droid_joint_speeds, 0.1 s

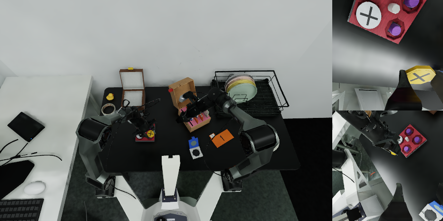R joints 17 90 -62 45 63 -48, 265 -73 271, -4 65 -76, 67 -54 -51, 49. L joints -26 106 -54 -32 42 -29, 254 87 128, -10 -36 -93, 43 -86 29, 38. Camera -167 10 1078, 51 -2 -86, -5 -100 -1

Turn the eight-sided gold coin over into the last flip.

[-0.02, -0.27, 0.22, 0.38, 0.07, 0.49, 0.49, -0.11, -0.54, 0.34, -0.24, -0.20, 0.54, 0.66]
